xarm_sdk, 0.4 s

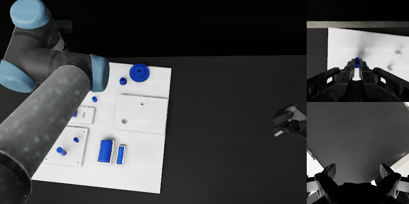R 337 -254 309, 1 -2 -100, -65 -76 1, 85. L 631 277 41, 0 0 -100, -1 -100 0, 8. Camera 224 19 848, 36 -1 -93, -2 -100 0
right.set_servo_cartesian([337.2, -254.2, 309.4, 179.4, -1.5, -40.7])
right.set_gripper_position(850)
left.set_servo_cartesian([630.6, 276.5, 40.9, -179.8, -0.2, -0.6])
left.set_gripper_position(84)

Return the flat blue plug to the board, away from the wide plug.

right.set_servo_cartesian([337.2, -254.2, 309.3, 179.4, -1.5, -40.7])
left.set_servo_cartesian([630.5, 276.5, 39.5, -179.7, -0.2, -0.6])
left.set_gripper_position(24)
